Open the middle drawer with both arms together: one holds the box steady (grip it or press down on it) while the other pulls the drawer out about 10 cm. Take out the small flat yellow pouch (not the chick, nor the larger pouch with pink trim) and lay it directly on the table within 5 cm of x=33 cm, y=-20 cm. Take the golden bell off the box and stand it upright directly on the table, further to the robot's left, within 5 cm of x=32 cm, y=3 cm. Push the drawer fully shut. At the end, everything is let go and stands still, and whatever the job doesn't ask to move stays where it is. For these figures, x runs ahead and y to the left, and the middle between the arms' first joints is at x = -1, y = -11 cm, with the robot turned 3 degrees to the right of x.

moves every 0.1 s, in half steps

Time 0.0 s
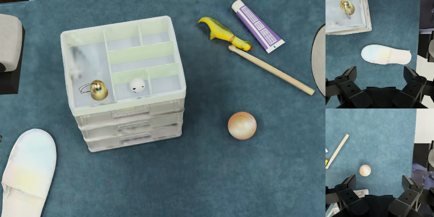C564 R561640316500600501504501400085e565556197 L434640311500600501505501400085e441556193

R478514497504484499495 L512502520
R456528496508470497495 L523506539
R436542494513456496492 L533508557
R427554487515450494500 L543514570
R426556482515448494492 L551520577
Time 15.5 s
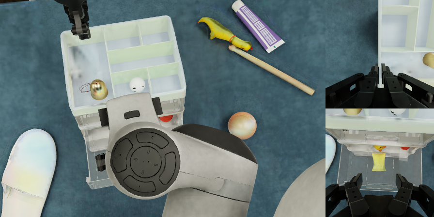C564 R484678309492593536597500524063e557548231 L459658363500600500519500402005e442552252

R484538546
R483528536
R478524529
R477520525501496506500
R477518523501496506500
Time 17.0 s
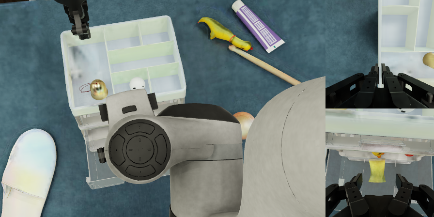C564 R483687316492593536597499525063e551550246 L459658363500600500519500402005e442552252

R489500511
R491502507
R496502503
hold
hold
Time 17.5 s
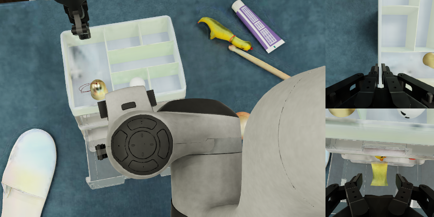C564 R482687317490593536597501526063e551551249 L459658363500600500519500402005e442552252

hold
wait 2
R500508502
R499518506
R499526508
R499532510
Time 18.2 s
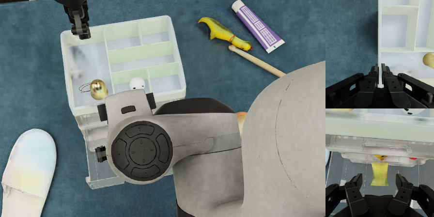C564 R482689317490592537597500526063e550551250 L459658363500600500519500402005e442552252

R499528510
R498526512
R498522512
R501518510
R501518508
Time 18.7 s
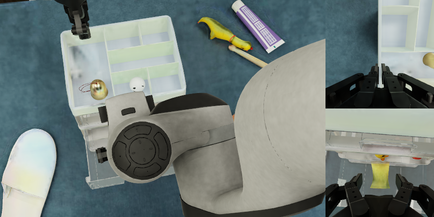C564 R481693318489593536597501526063e549553255 L459658363500600500519500402005e442552252

R501520508
R501518508
R501514508
R499508506
R499504506
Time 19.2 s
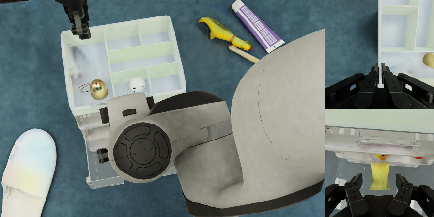C564 R481695318489593536597501526063e548554258 L459658363500600500519500402005e442552252

R501502506
R501502504
hold
hold
hold
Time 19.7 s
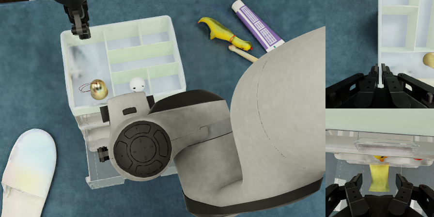C564 R481695319490593536597501526063e548554258 L459658363500600500519500402005e442552252

hold
hold
hold
hold
R502500500500500498460
R500500500500500498460
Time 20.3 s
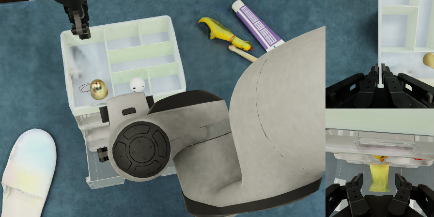C564 R481695319490593536597500526052e548554259 L459658363500600500519500402005e442552252

R500500500500498500460
R498500500500498500460
R499502496498498500463
R499500496498498500463
R499500496498498500463
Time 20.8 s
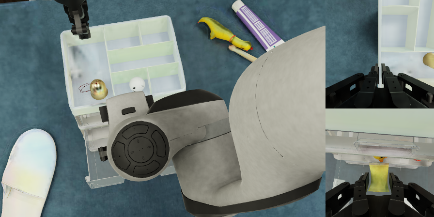C564 R482695319491593537597500526038e548554259 L459658363500600500519500402005e442552252

hold
hold
R499500496
R499500496
R499500496
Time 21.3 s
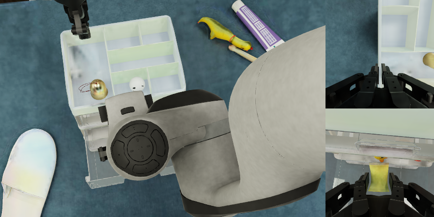C564 R481695319491593536596499527038e548554258 L459658363500600500519500402005e442552252

hold
R503478492
R505458491
R509428489
R519400490506500501490
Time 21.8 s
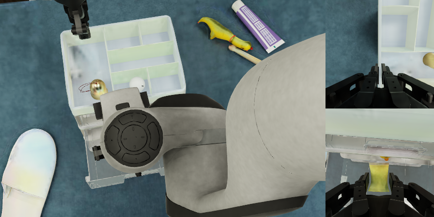C564 R479692318490594532596502526038e548553255 L459658363500600500519500402005e442552252

R527406491510500499490
R543402479510502497490
R555406465506504497490
R556414459503504494490
R565434446499504494490 L500500498500500500533
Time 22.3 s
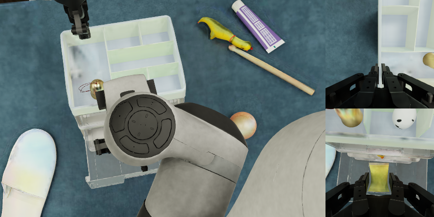C564 R482679315489594531597502526038e554549238 L459658363500600500519500402005e442552252

R575454433493506493490 L500500498500500500533
R582472424489506495490 L500500498500500500532
R568480438491506495490 L500500498500500500520
R569486436490506497490 L502500498500500500508
R569490432488506496490
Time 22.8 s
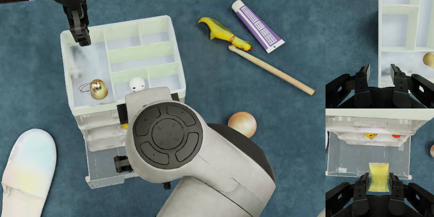C564 R492676304494597525597500523038e564548224 L459658363500600500519500402039e442552252

R576494425484508496490
R562492439488506496490
R550514452494504499490 L502476500
R539540463 L500450500
R527564481 L504434486
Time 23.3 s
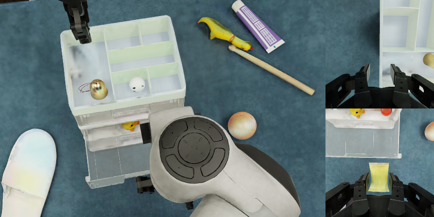C564 R502680294497598517598500520038e570550219 L459656364500600501519501402039e442552251

R514578498506502503490 L508424471
R500562532514502504490 L516442440
R490544561522504503490 L525464414
R484526581524504503490 L530486395
R479514588526504503490 L533500381
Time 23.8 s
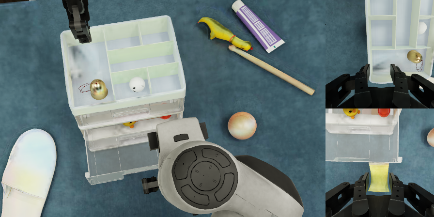C564 R503688299494596527598500521038e560548225 L461648357499600501517501401039e443550243

R476508592528504506490 L532508379496494498500
R474504595527504508490 L531510385498494498500
R474502589525502507490e401520548 L526518409501492496500
R479502586521502507490e391526534 L519526432502492496500
R484504577516502504490e411524535 L514520457502492496500
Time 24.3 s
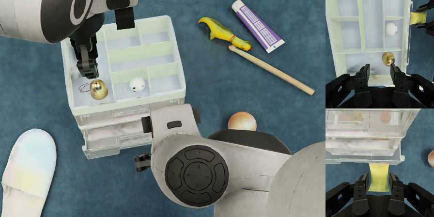C564 R499689312492591540598500520038e546550232 L465650340498600499516500401039e443548230

R491504569512502502490e431520538 L509514473501492496500
R498504562508502499490e451516534 L510504483501492496500
R503502555506502497490 L511500489501492496500
R504500545507502495490 L513498492501494494500
R505502537505500495490 L513498492501494494500
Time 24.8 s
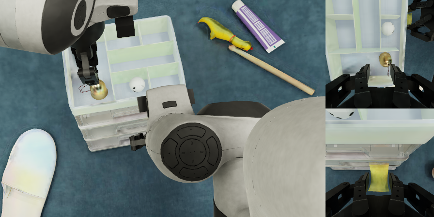C564 R496689322489590543598503519038e539552239 L465653338498600499517499401039e443548229

R507502525503498494490e490504515 L509498491501494496500
R512502520503498494490 L505498491
R512500516503500494490 L501498494
R513500512 L499498496
R528506485497500494490
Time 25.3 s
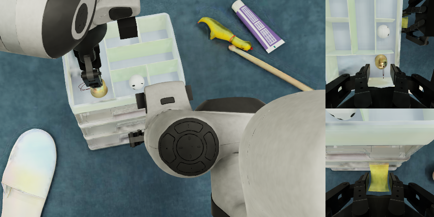C564 R495689324490589543598502519038e539552240 L467652337500600499520499402039e443548227

R544512459491500493490
R544514453489500493490e569482511
R553532432479498493490e576482518
R559550419472498494490
R554550428472498494490
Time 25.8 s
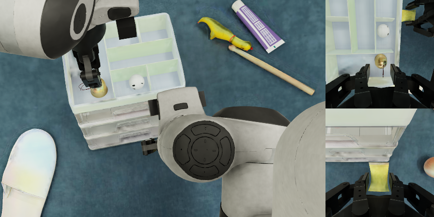C564 R503690318492592538598500519038e547550241 L466652337500600500520500402039e443548227

R557564447472500494490
R556570469475500493490
R554572487474500495490
R545566498476504499490
R526560503480504501490
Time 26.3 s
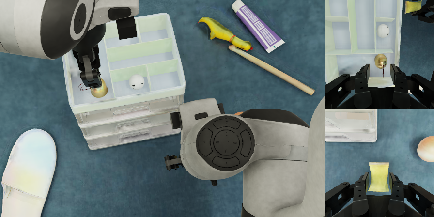C564 R514701313497597525598498521038e556551253 L466652337500600500520500402039e443548227

R512554504486504502490
R506548503492502503490
R502538502
R500532502
R500528502
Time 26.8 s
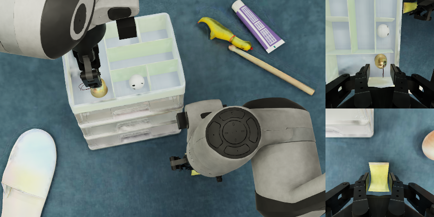C564 R515707313494598520598502520038e566555266 L466652337500600500520500402039e443548227

R500528502
R500528502
R502528502
R502524502
R502520502
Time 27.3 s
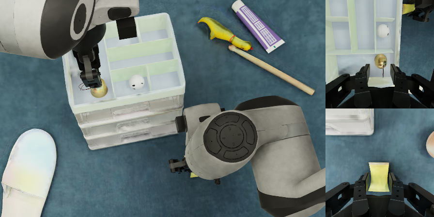C564 R515710313495598520598501520038e568558271 L466652337500600500520500402039e443548227

R501514504
R503510504
R503510504
R506508503
R504508502
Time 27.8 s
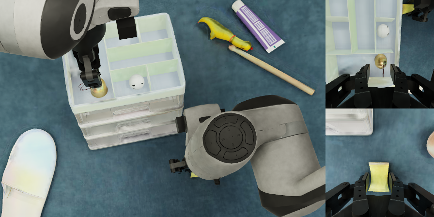C564 R515711314495598520598501520038e568558272 L466652337500600500520500402039e443548227

R500506500
hold
hold
hold
hold
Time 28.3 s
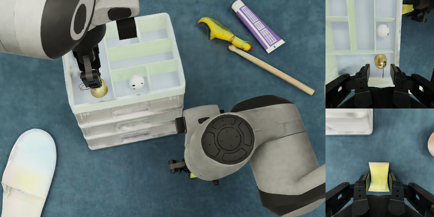C564 R515712314495598520598501520038e568559273 L466652337500600499520499402039e443548227

hold
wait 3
R502498500500500500515 L501504508
R502498500500500500515 L500508512500498500500
R502498500500500500515 L500514512
R502498500500500500509 L498520512
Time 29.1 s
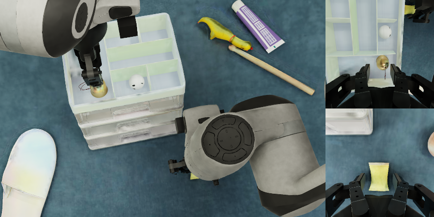C564 R515712314495598520598501520052e568559273 L467653338500600500519500402039e443548229

R502470496 L497524508
R505444495 L498524504
R513414492 L496522499
R532394490503498494500 L496522498
R544410489507498491500e392436273 L495516495
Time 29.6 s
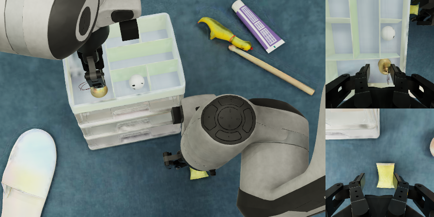C564 R512706313493599515598504519053e564555264 L467657339501600499519499402039e443548232

R558398489509498489500e424446258 L495516493
R559376495509498495500e468456248 L495518491
R557364499510498499500e505466253 L495520491
R557348497508498503500e542478251 L495520491
R552344490505498507500e567490263 L495520491
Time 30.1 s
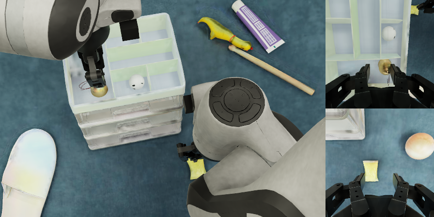C564 R520697315501599514598497518053e554549244 L467657340501600499519499402039e443548232

R538356485503498508500e575502290 L495520489
R527398481505498507500 L495520489
R525430481 L493520489
R523456481499498504500 L493520489
R520464482 L493520491
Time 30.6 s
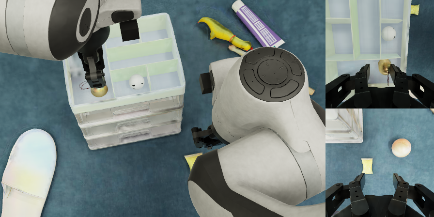C564 R525678315499599516598498519053e563549218 L467657340501600499519499402039e443548232

R518466486497498506500 L493520491
R511466489499498506500 L495516491
R507466491499498506500 L495508495
R503466490499498506500 L496496499
R503466492499498506500 L498490500
